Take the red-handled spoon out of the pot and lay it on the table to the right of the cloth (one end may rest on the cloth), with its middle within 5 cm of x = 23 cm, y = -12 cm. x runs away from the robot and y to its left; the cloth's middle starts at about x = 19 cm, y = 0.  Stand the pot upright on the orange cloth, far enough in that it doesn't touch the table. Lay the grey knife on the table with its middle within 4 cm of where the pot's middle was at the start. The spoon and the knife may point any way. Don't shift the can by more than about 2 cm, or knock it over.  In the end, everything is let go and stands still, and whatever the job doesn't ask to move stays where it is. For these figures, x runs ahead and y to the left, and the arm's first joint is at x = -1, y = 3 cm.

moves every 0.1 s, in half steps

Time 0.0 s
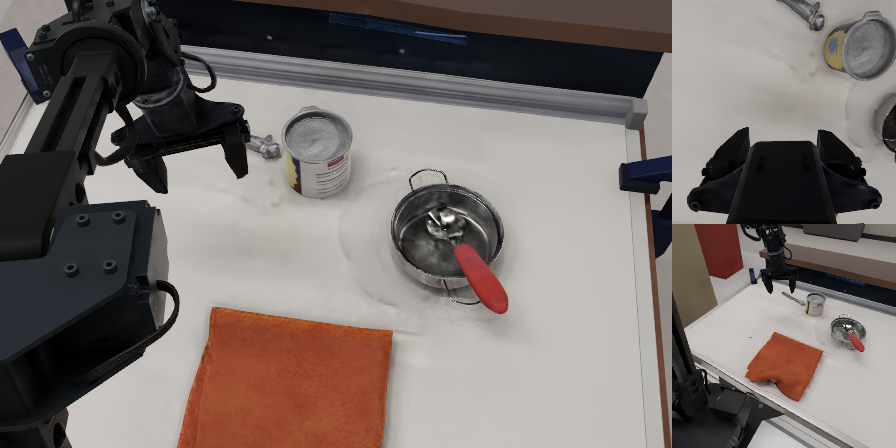C556 R475623344516599504402516487056

R524502493497498501500
R548502489492496504500
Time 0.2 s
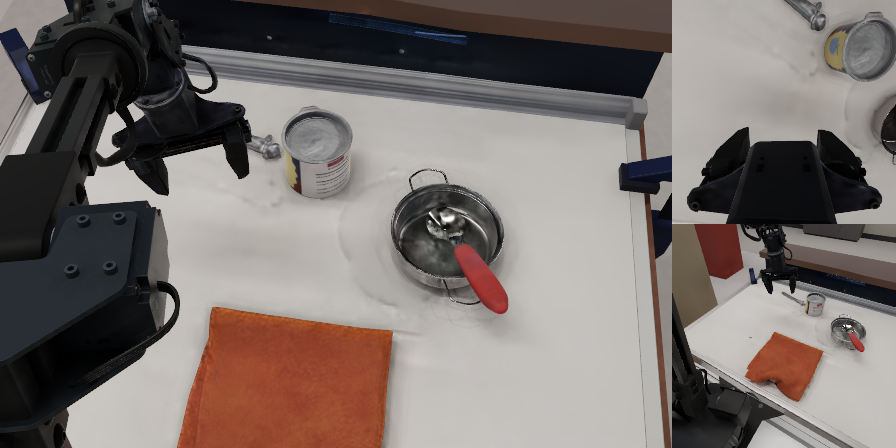C556 R476623344516599504403516483056

R589504476490496505500
R621504470489498507500
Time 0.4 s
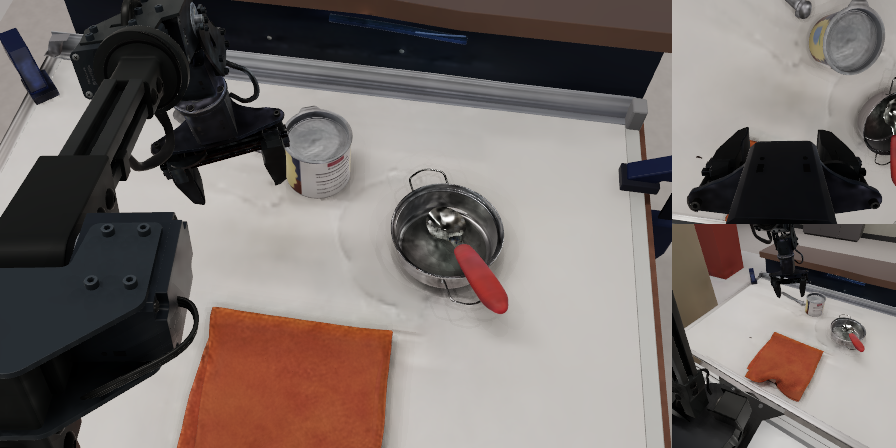C556 R485624341515599501404515478056

R636506463487500508500
R641508460485500507500
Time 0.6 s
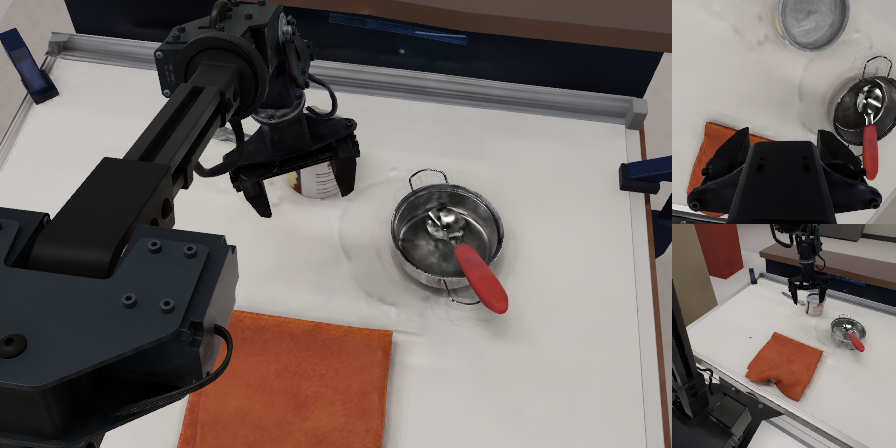C556 R498624338514599497404513474056

R641508460485500507500
R639512460485500507500
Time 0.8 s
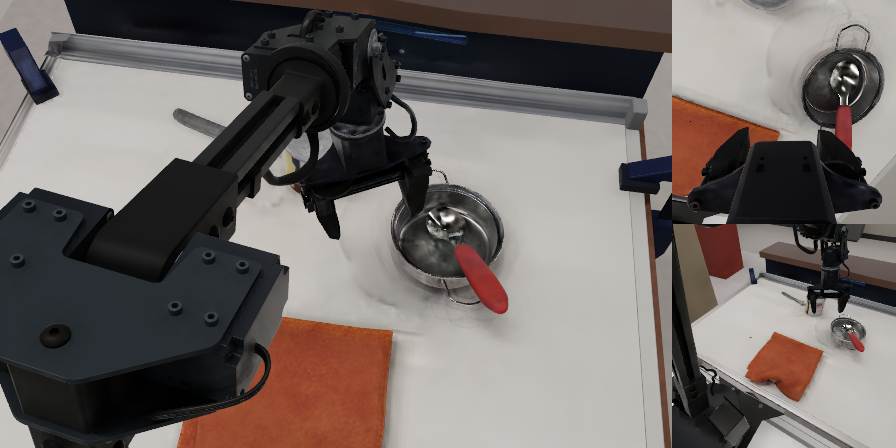C556 R511625334512599491405509471056

R626520466487500508500
R614530466487500508500
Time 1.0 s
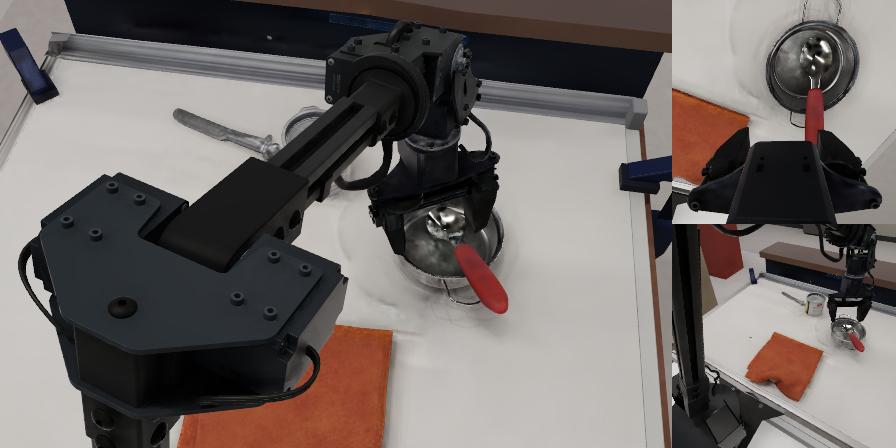C556 R523627331510599487405506469056

R579532475487500506500
R550530484490500505500
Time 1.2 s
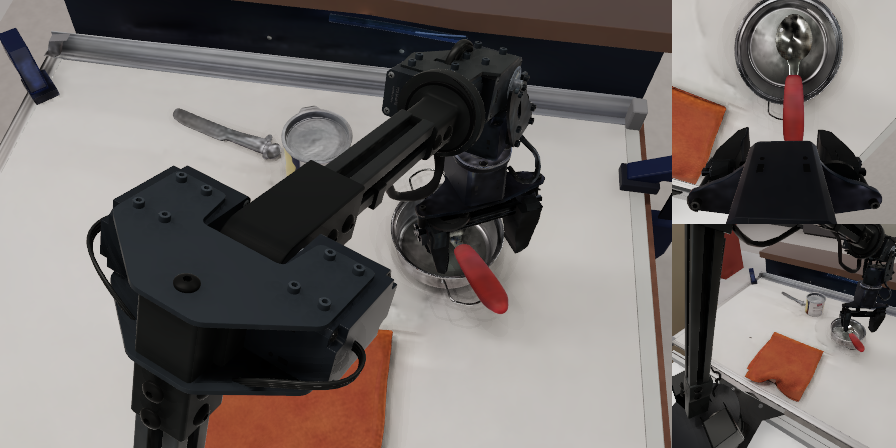C556 R528629329508598484405503470056

R526516492494498504500
R511504498
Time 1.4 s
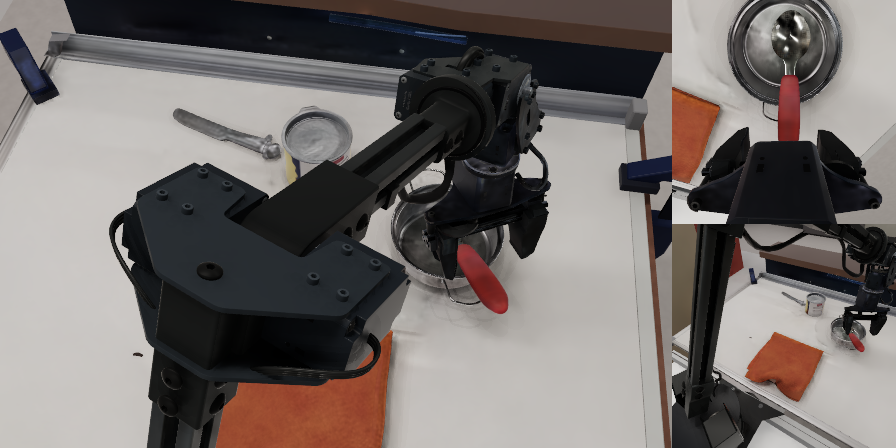C556 R530631329507598482405501468056

R510500497
R508500496
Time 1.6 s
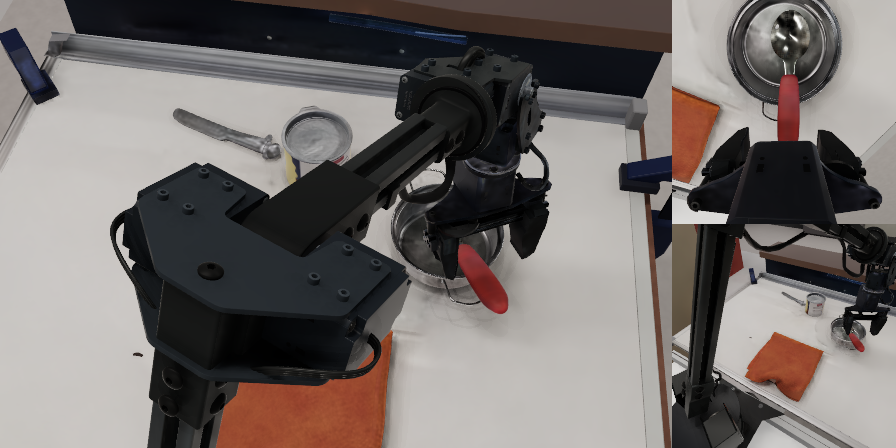C556 R530631329507598482405501468056

R508500496
R507500498
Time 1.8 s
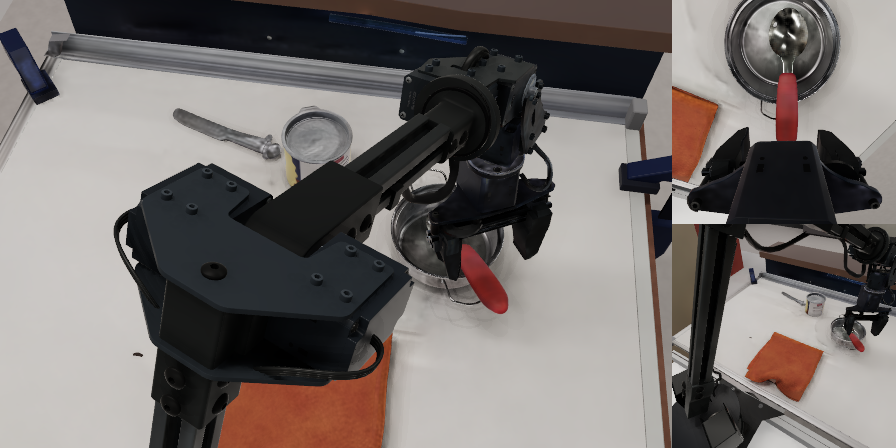C556 R531631329507598482405501468056

R504500499
hold
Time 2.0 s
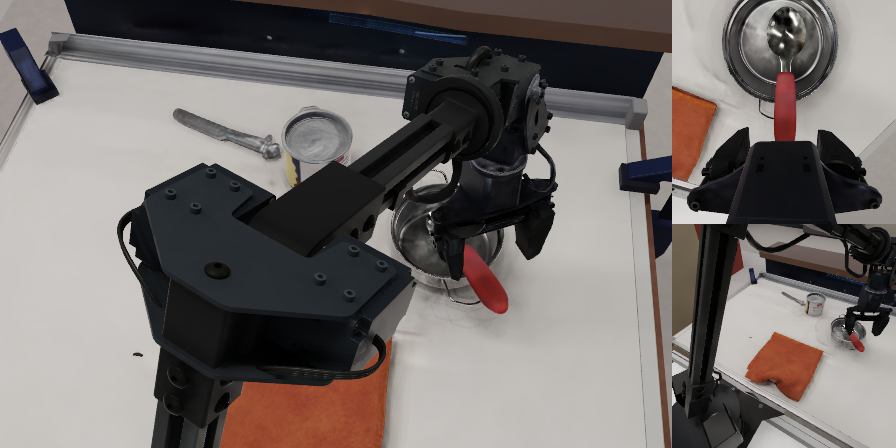C556 R531631329507598482405501468056

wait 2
R501520496
R501540490
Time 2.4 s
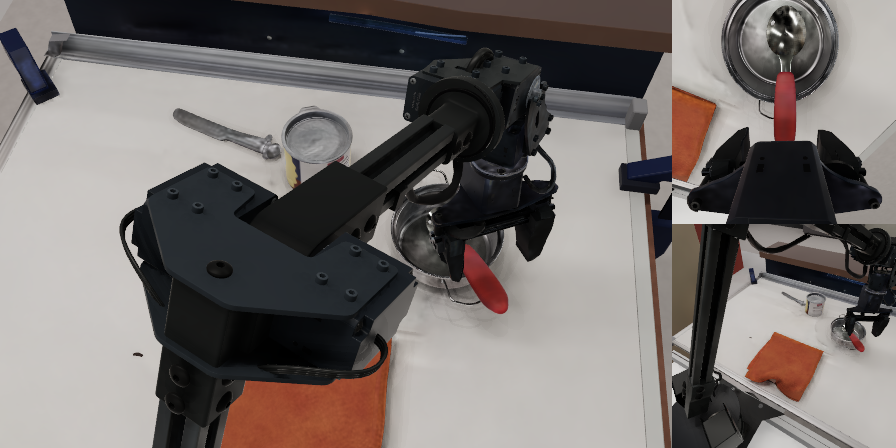C556 R532633328507598482405501469056

R502546488
R500542487
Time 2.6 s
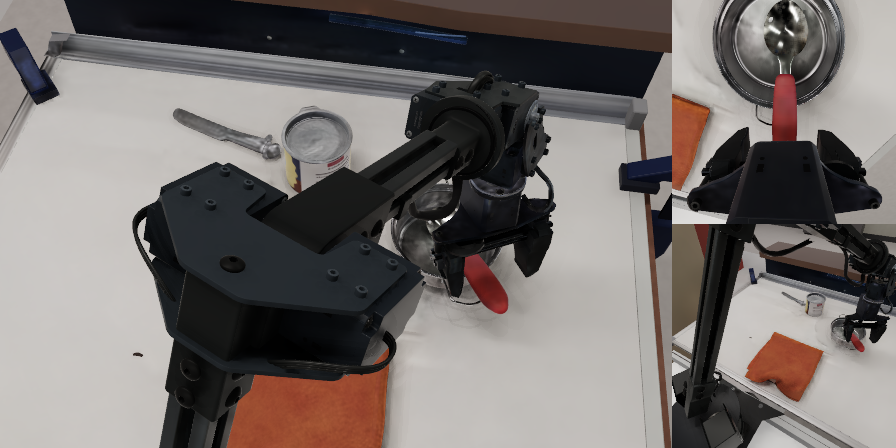C556 R532637327506598482405500469056

R501530492
R501522492
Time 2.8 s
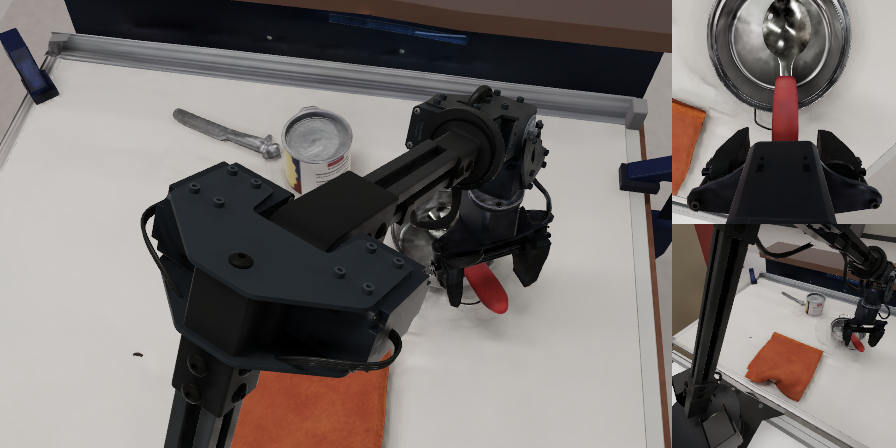C556 R532639327506598482405500469056

R501514496501498498460
R501508498501498498460
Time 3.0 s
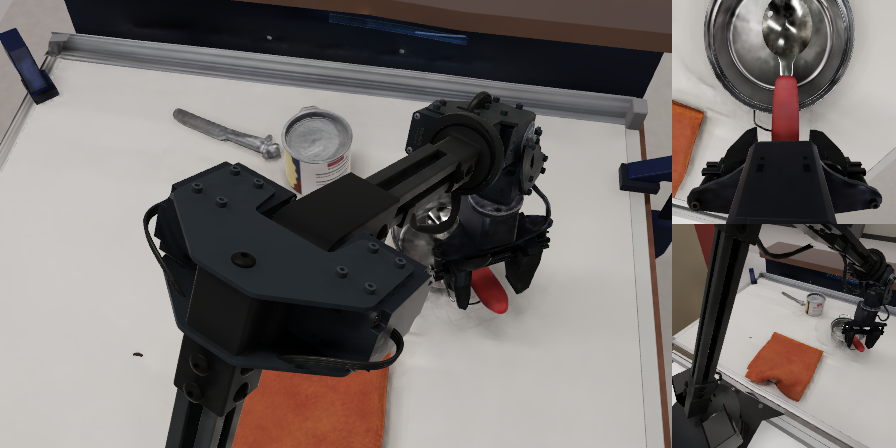C556 R532640326507598482405501468033

R500504500501500498460
R500504500500500500476
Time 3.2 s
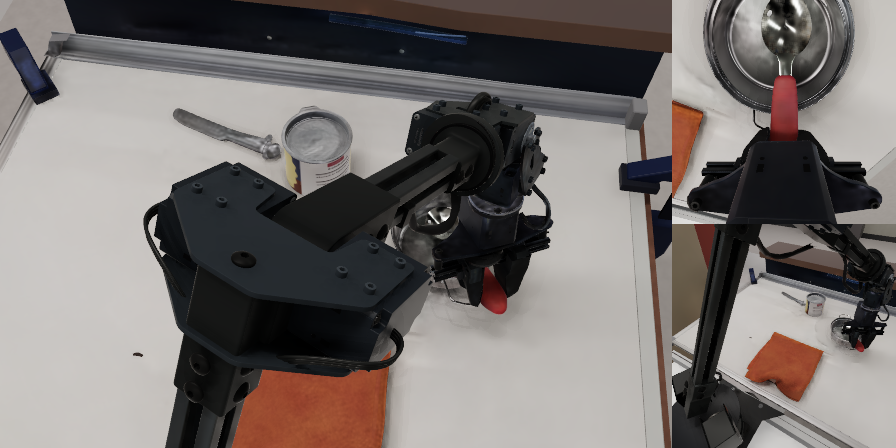C556 R532640326507598482405501468022

R500504500500500500478
R500504500500500500478
R500504500500500500478
hold
R504464506506500496490
R507426511509500493490
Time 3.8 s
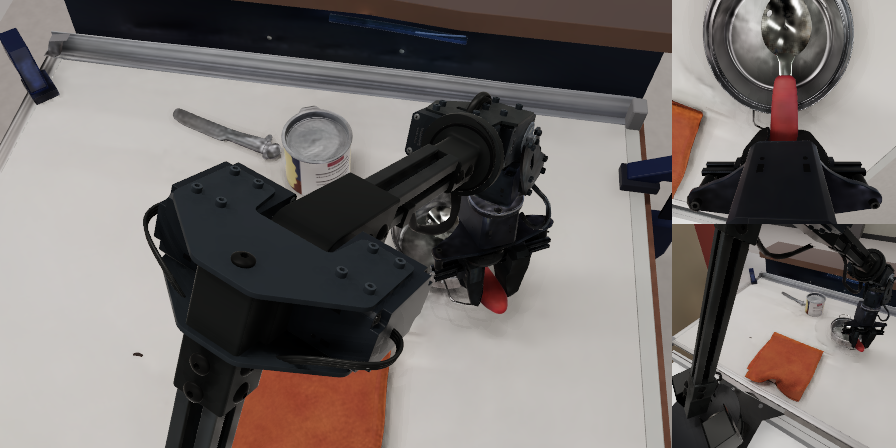C556 R532640326507598482405501468022

R506428508506500496490
R502438505
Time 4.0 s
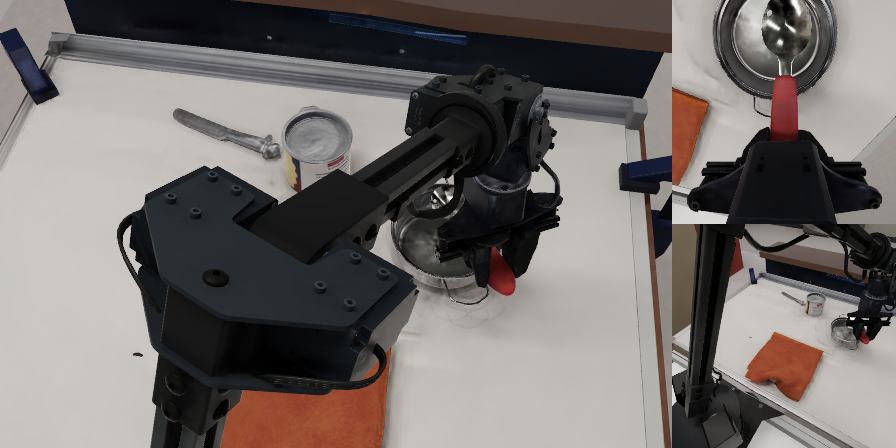C556 R533632327509598484405503468022

R499466502
R499482502
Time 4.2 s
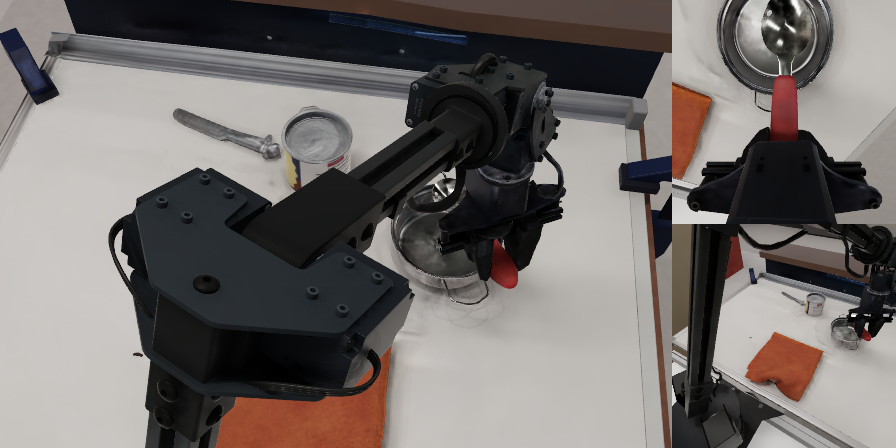C556 R533631327509598484405503468022

R499488502
R499490502
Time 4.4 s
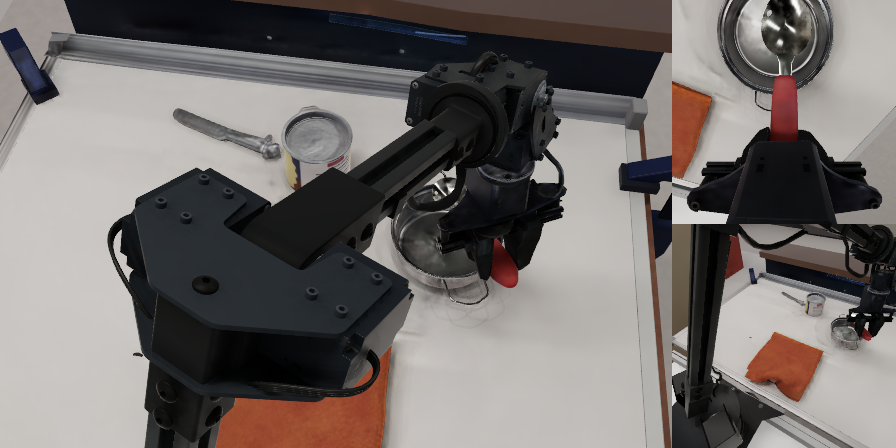C556 R533630327509598484405503468022

R499492502
R500494500
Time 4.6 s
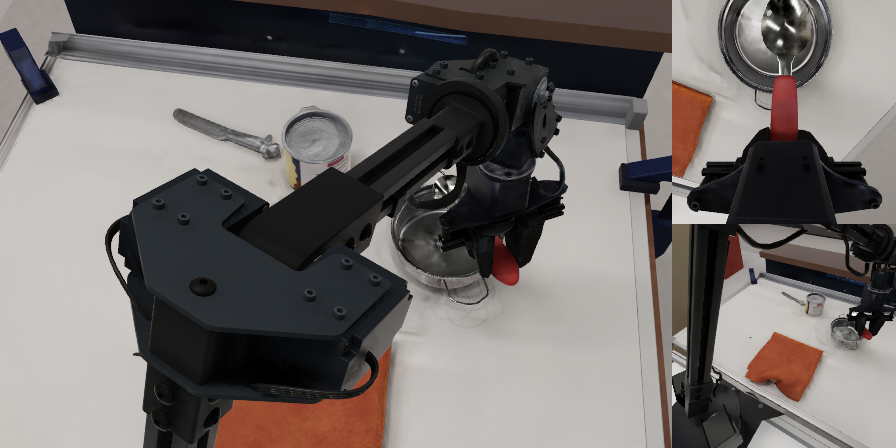C556 R533629327509598484405503468022

hold
hold
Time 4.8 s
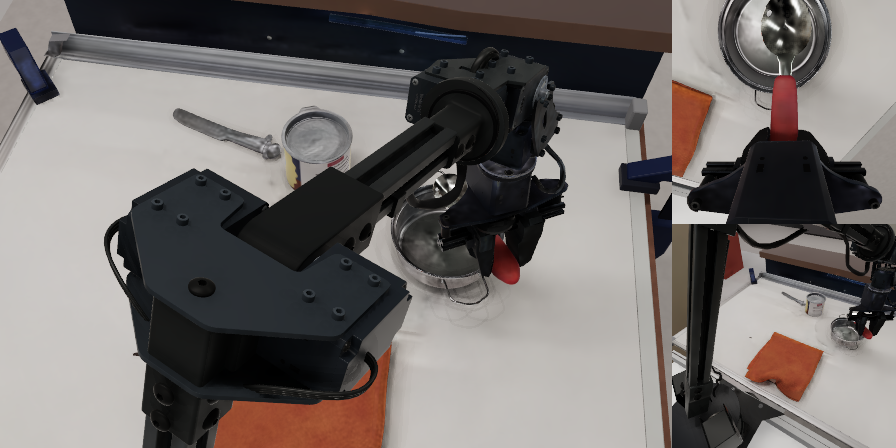C556 R533629327509598484405503468022

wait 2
R494506481508500503490
R487512459516500508490
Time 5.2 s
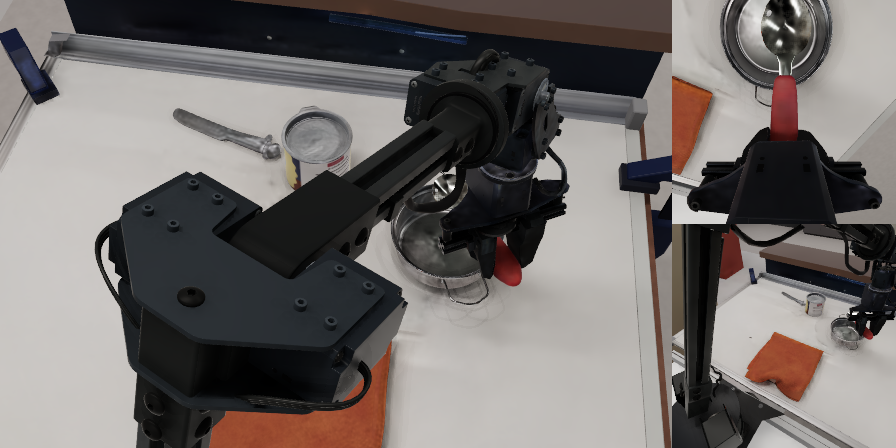C556 R533629326510598485406504466022

R480520425522502510490
R474528404525502513490
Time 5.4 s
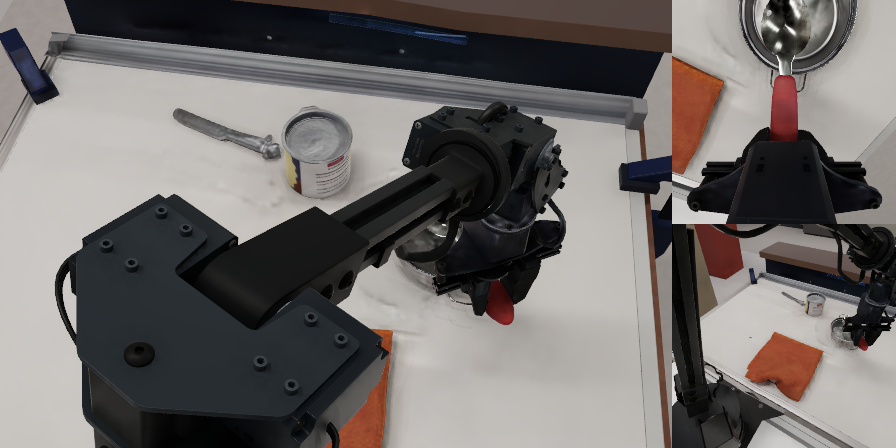C556 R530632317504600495406502465022

R471534396523504512490
R474540398520506509490
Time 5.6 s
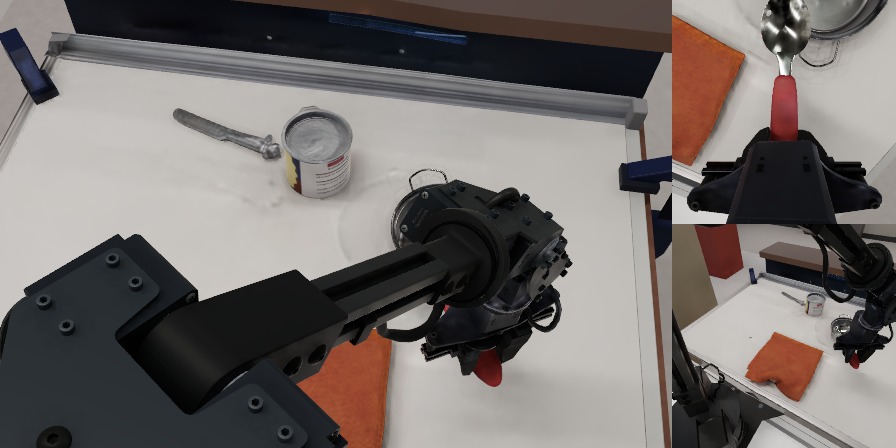C556 R527635307500600503407501464022

R482554430511506506490
R491566459504508501490
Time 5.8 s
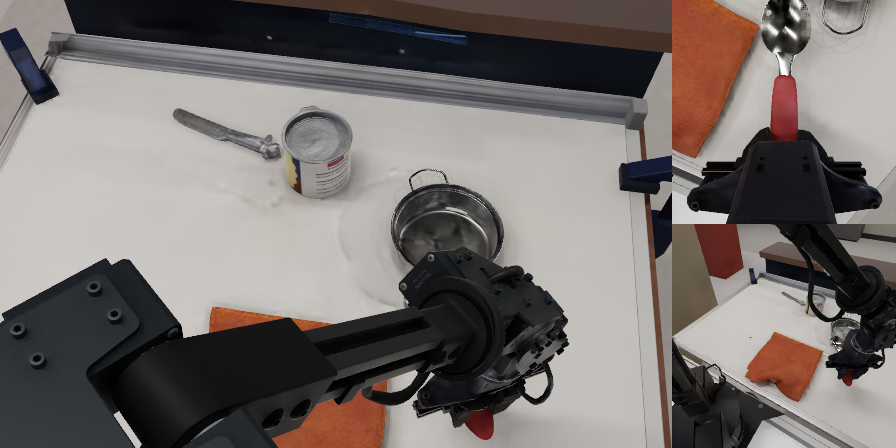C556 R526640301500600507406502466022

R495560485
R493550491
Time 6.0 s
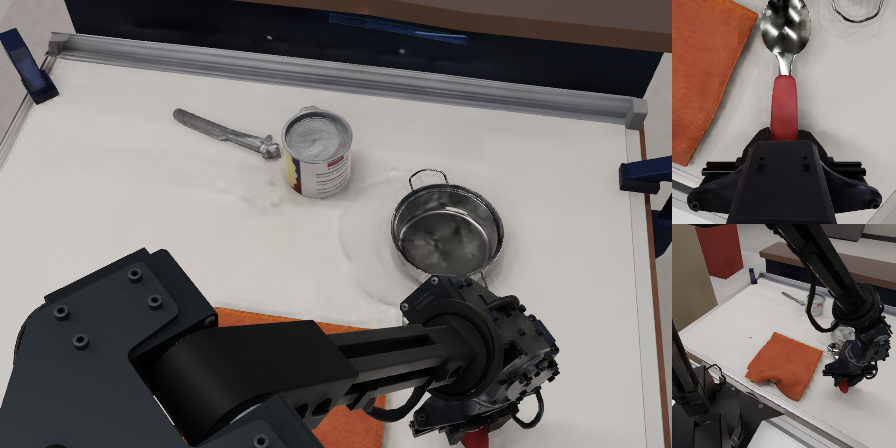C556 R526645300500600508406502466022

R495536496
R496526499
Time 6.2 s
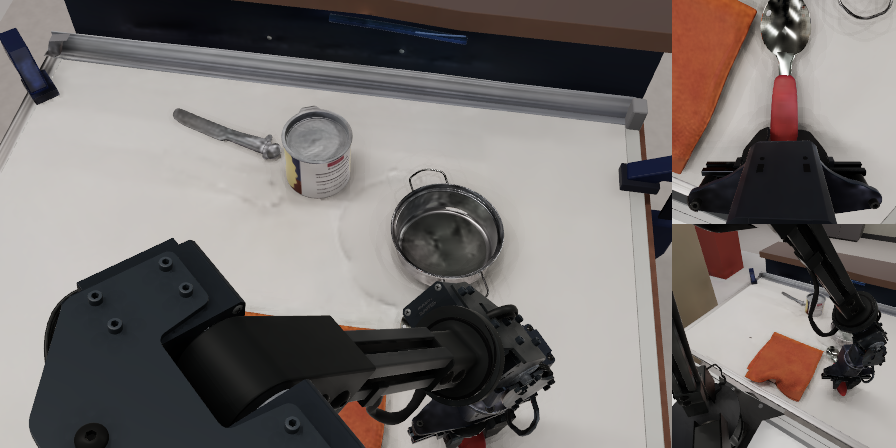C556 R526647300499600507406502466022

R496516499499502502516
R497510497499500502516
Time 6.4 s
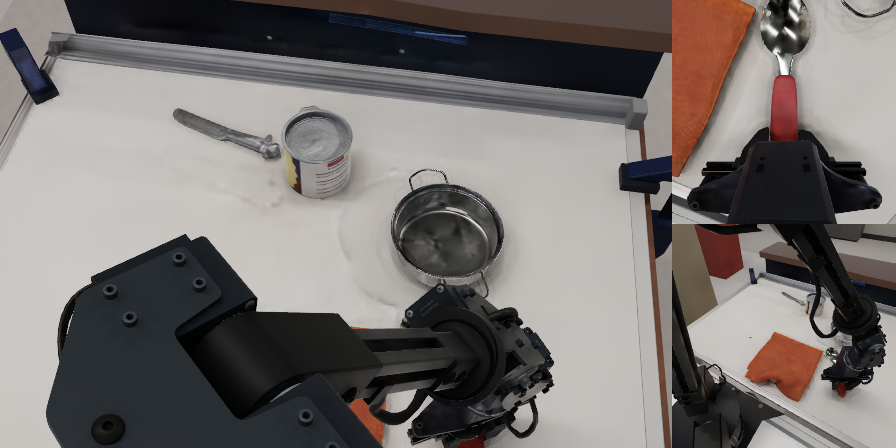C556 R526648300499600507406502466029

R496508499502502501513
R496506499
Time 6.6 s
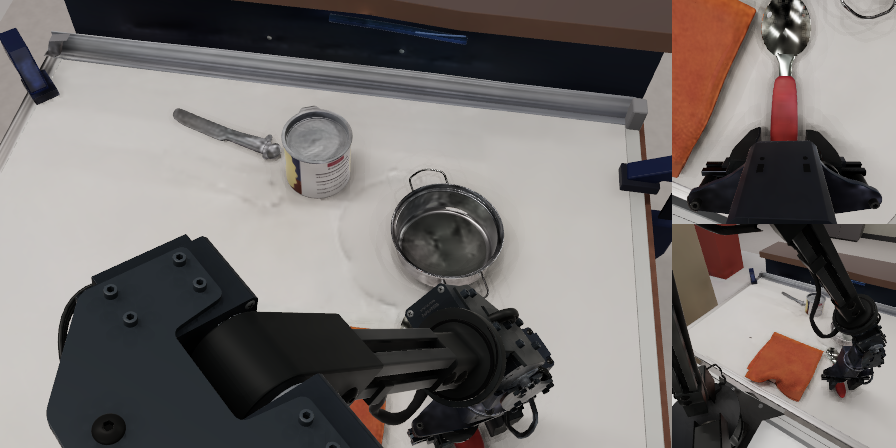C556 R526648300499600508406502466036

R497506497
R497508497
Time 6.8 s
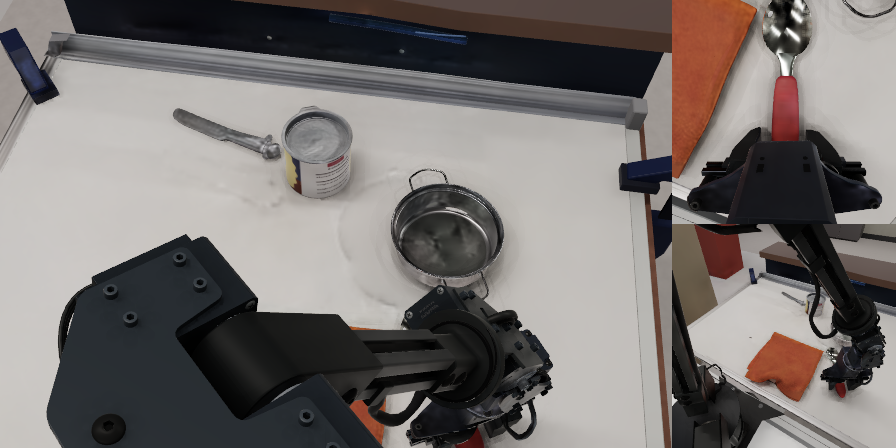C556 R526649300499600508406502466036

R499506497
hold
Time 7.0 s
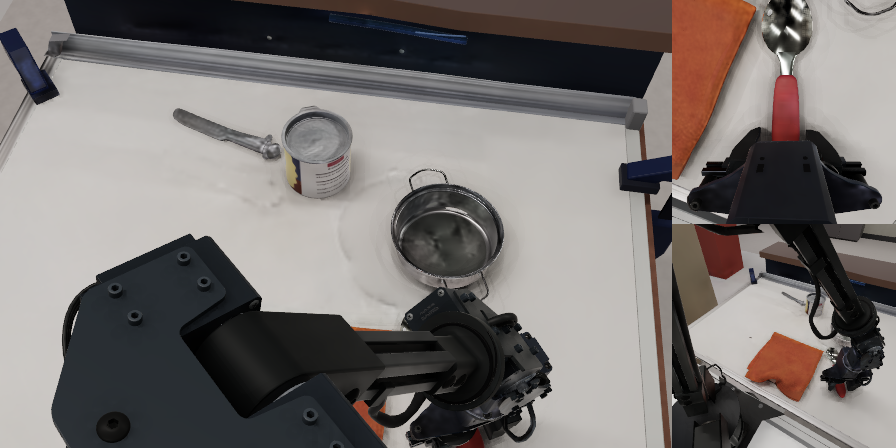C556 R526649300499600508406502467036

hold
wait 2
R508464507501500496500
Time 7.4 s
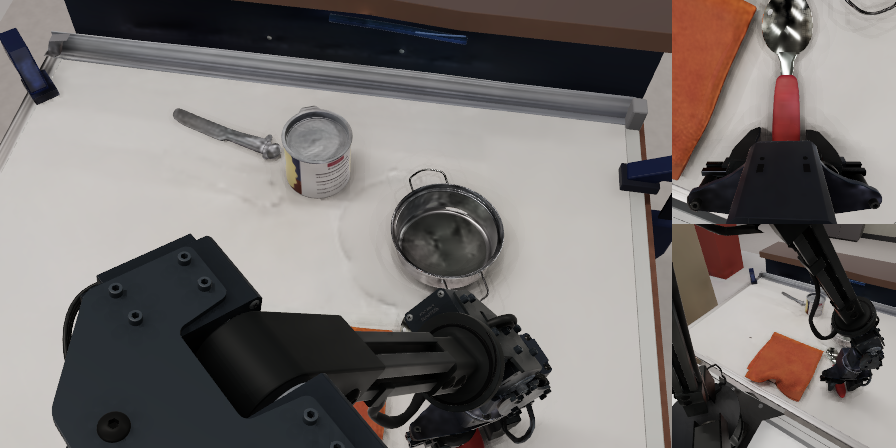C556 R525649300499600508406502467036

R515426512505500491500
R503416520504500495505
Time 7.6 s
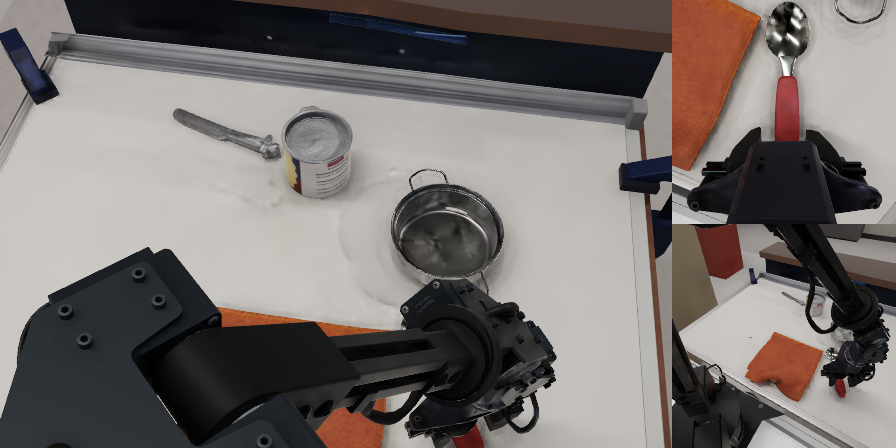C556 R525643300499600510405502469037

R494422530501500496505
R477454566497502497500
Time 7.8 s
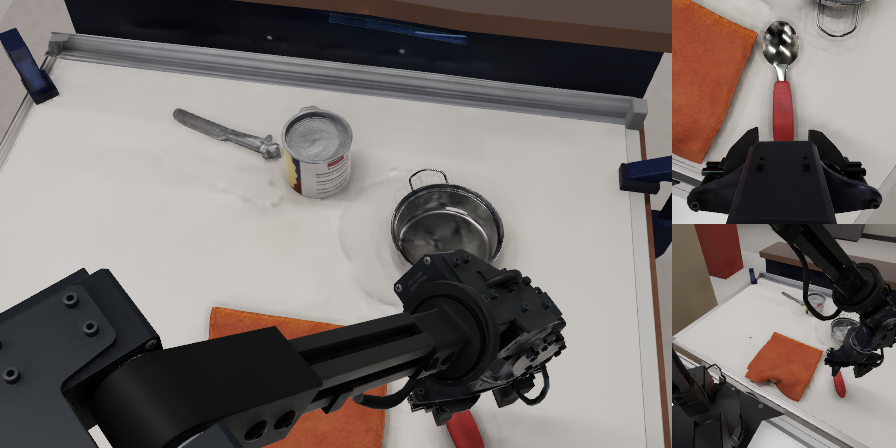C556 R525636304500599510404503472041

R466476603496504492500
R454490624494502492500
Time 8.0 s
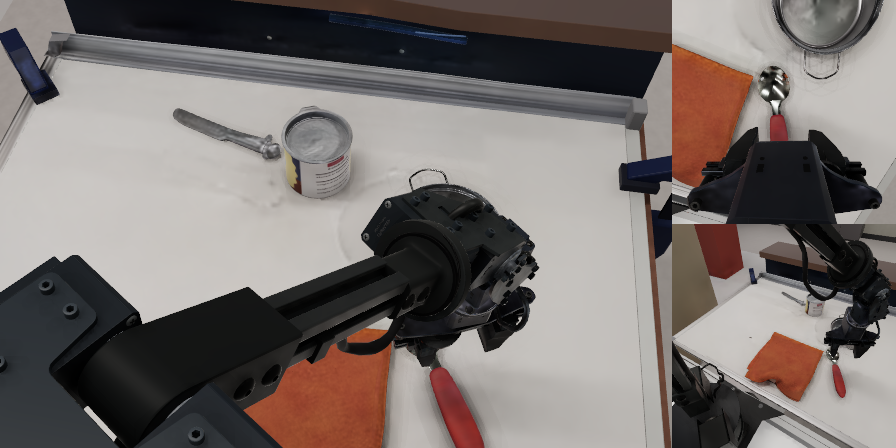C556 R523634312503599511403505476041

R450498631492502493500
R454506624493504491500
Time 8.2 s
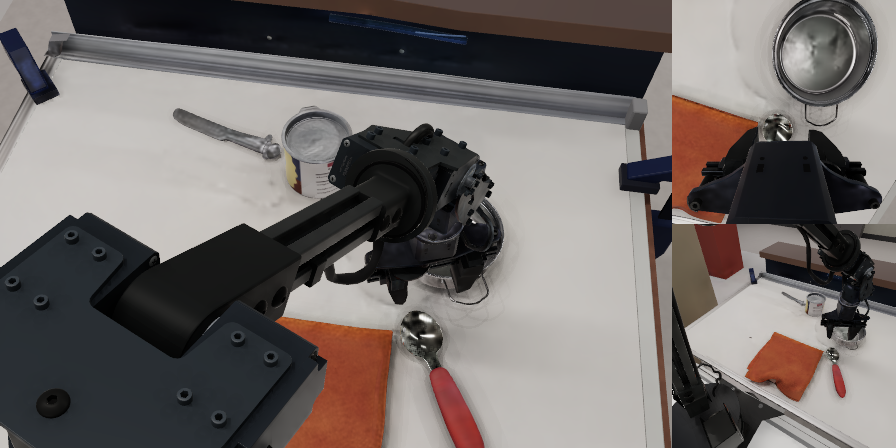C556 R518634327506599508402507481041

R457510612493504491500
R467516575492504493500
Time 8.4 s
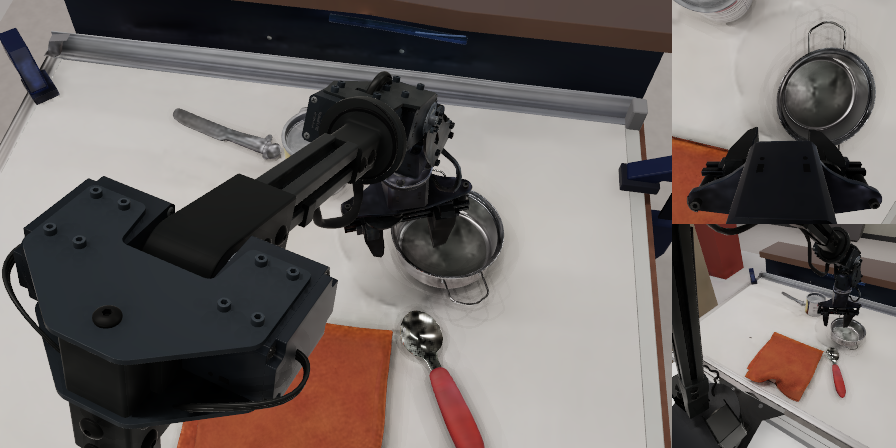C556 R515635337508599506402509484041

R477520547492502493500
R488512523494500494500
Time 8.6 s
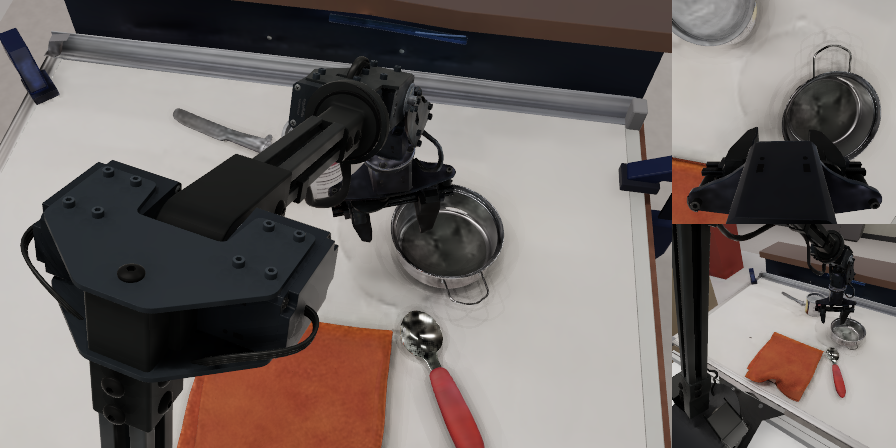C556 R513637340510599504402510485041

R495502509
R497496503
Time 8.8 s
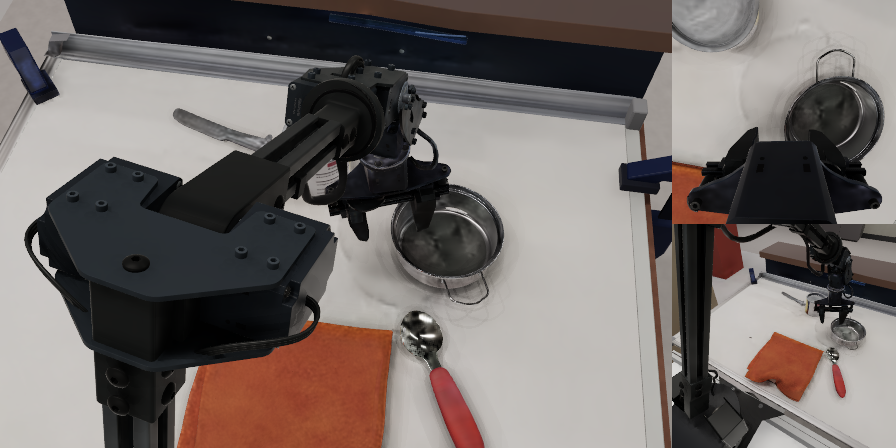C556 R513637341511599503402511485041

R497494503
R497496501
R497496501
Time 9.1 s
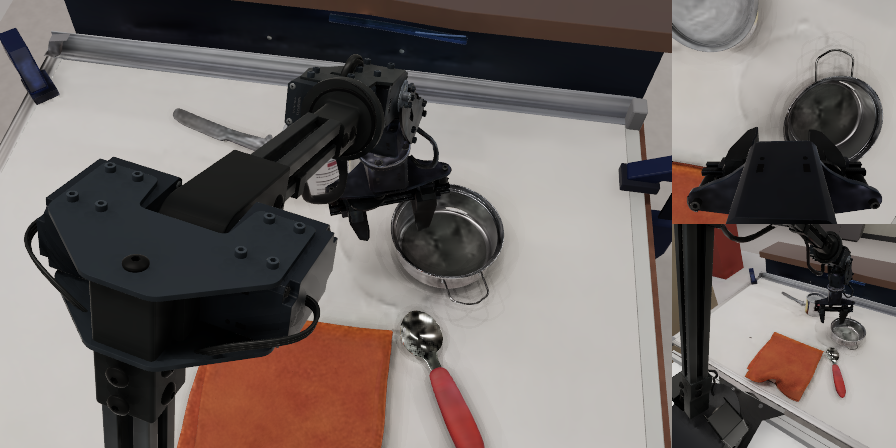C556 R513637341511599503402511485041

R497496501
hold
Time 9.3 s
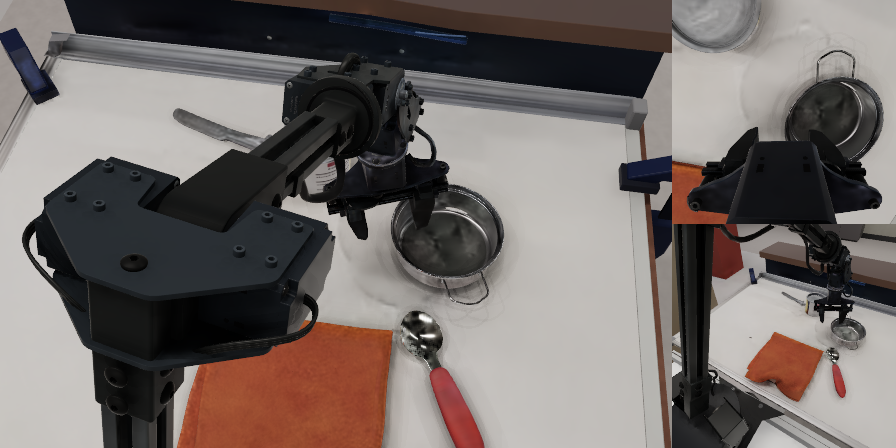C556 R513637341511599503402512484041

hold
hold
R504518499
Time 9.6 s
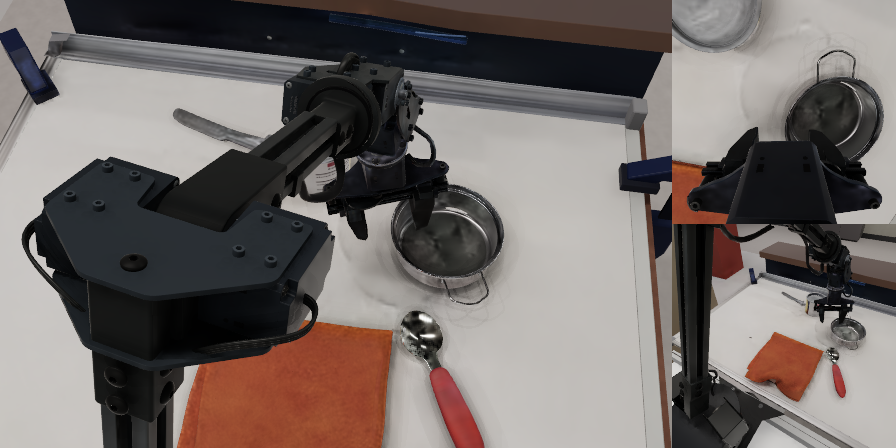C556 R513637341511599502402512484041

R509538499
R510546495
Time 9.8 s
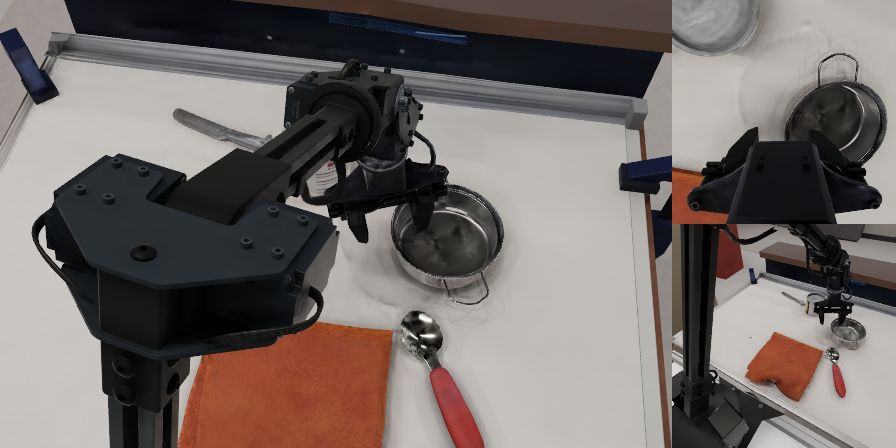C556 R513640342512599503402512484041

R513544494
R508532494
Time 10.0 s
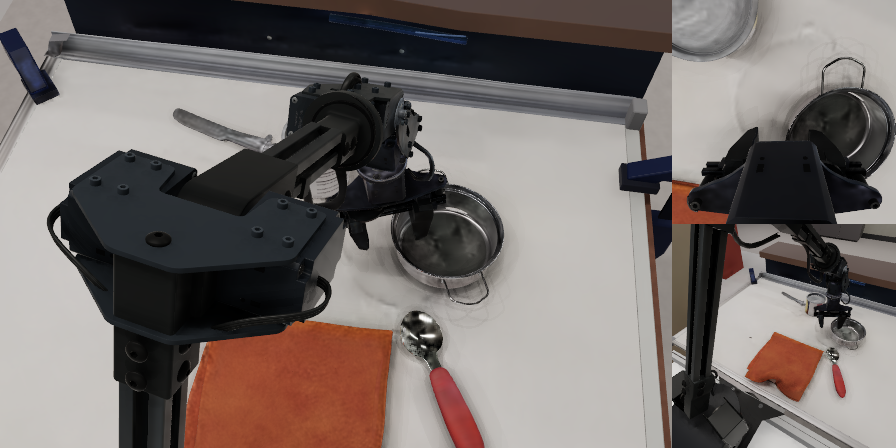C556 R513643342512599503402512484041

R509524493
R508514494500502500460
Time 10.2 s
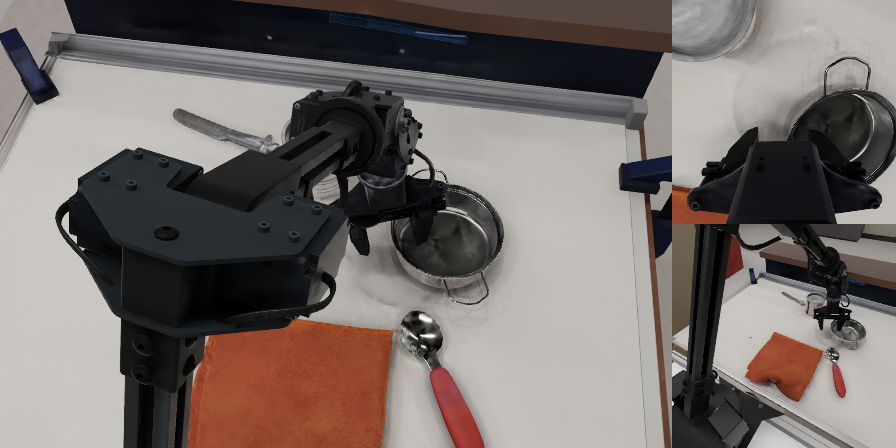C556 R513645342512599503402512484034

R508508494500502500460
R508506494500500500473
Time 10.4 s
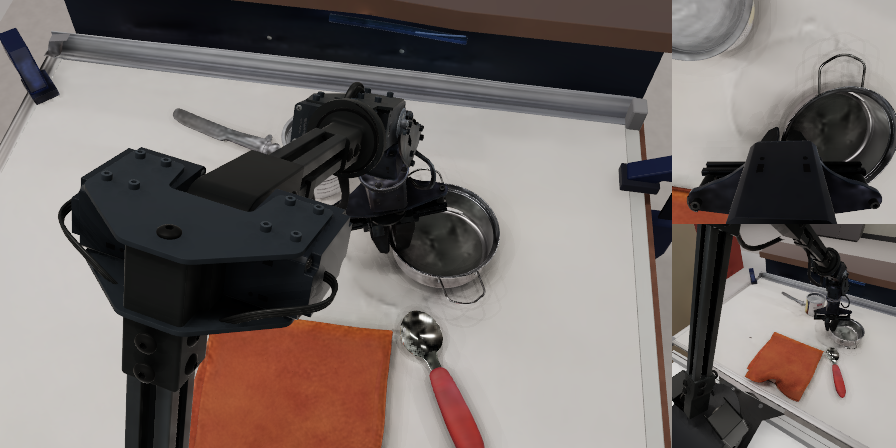C556 R514645342512599503402512484006

R506506496500500500493
R506504496500500500495
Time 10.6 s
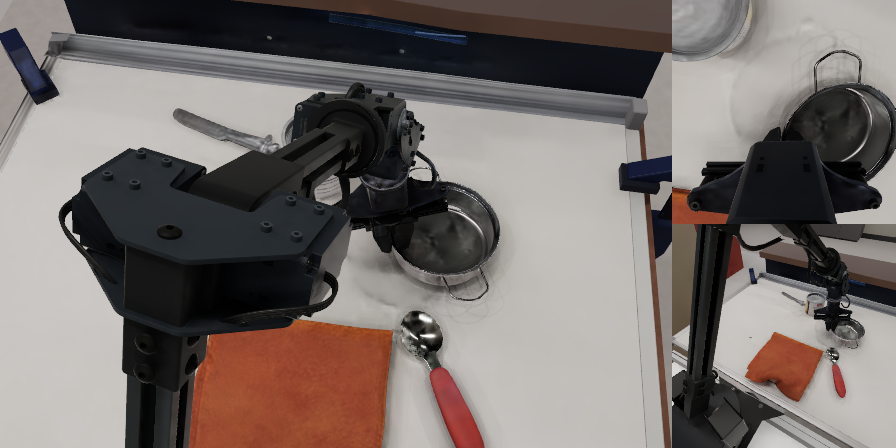C556 R514645342512599503402512485005

R506504496500500500495
R504506495499500502495
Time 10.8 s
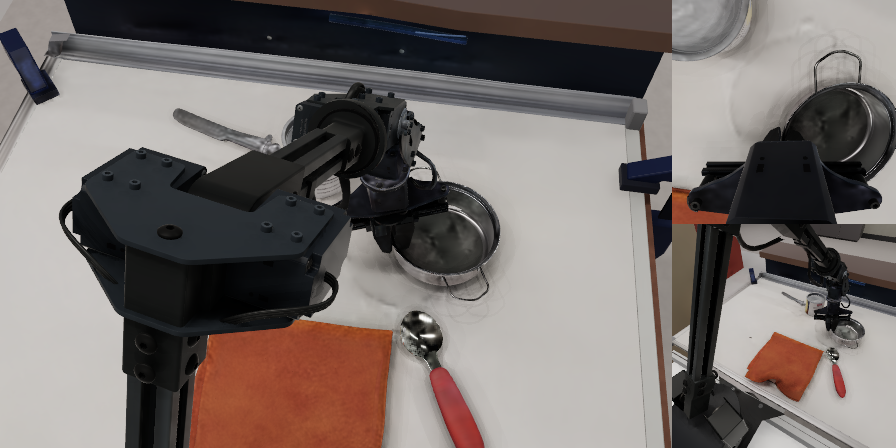C556 R514645342512599503402512484005

R503504497
R501504498
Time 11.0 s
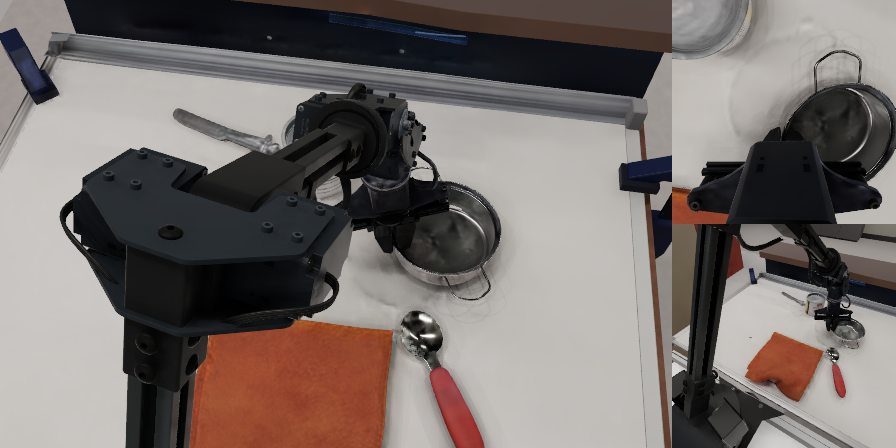C556 R514645342512599503402512484005

R501504498
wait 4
R494470500503500499495
R489438500507500498495
R487440500
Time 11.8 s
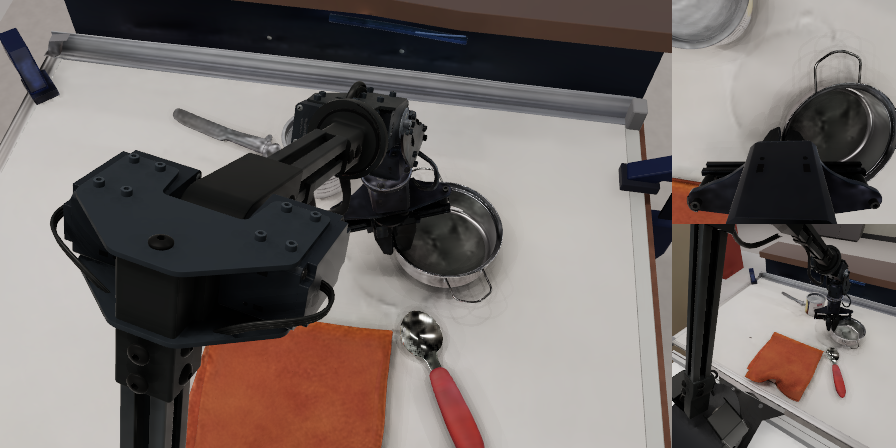C556 R514642341512599503402512484005

R488444504505500498495
R490466505
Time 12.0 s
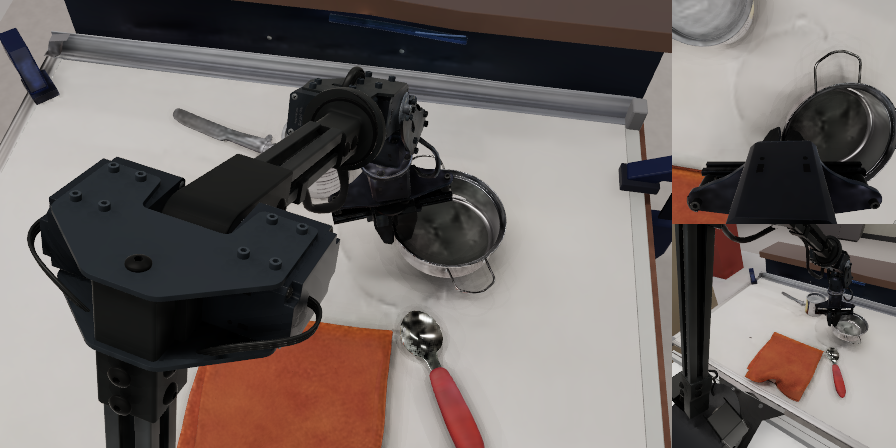C556 R514639340512599504402513485005

R490480505
R494482504
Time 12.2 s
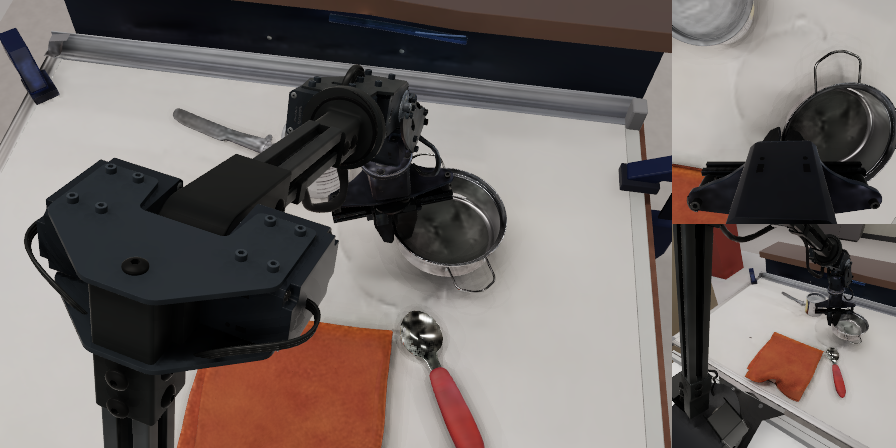C556 R514638340512599504402513485005

R494484506
R492484506
R492484504
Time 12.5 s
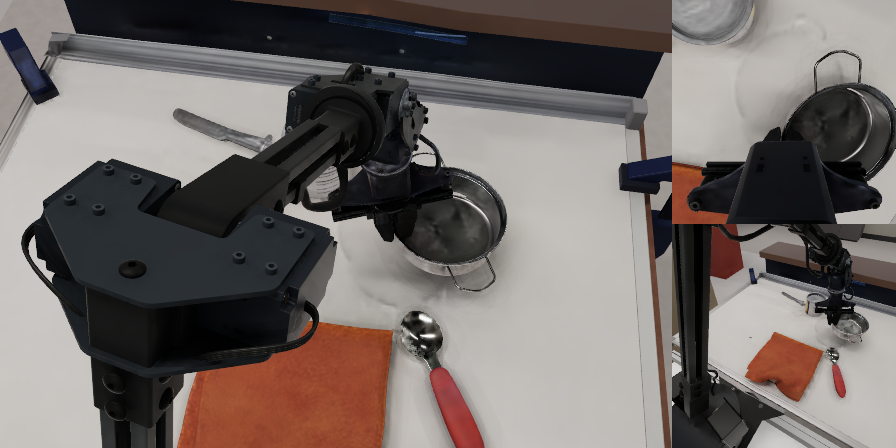C556 R514637340512599504402513485005

R494488504
R494494504
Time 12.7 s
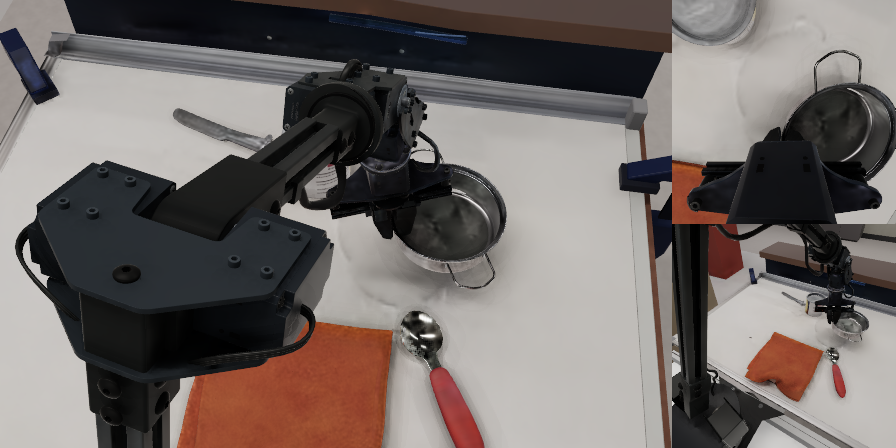C556 R513637340513599504402513484005

R497498503
hold
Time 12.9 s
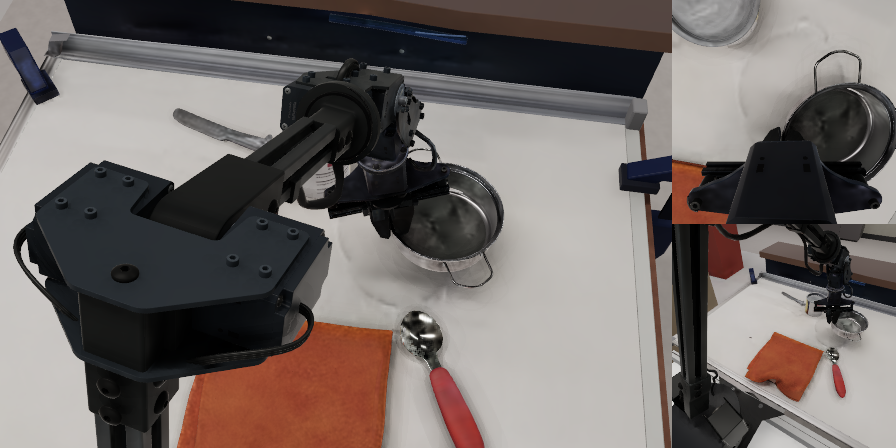C556 R513637340512599504402513484005

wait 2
R481498481
R462498463
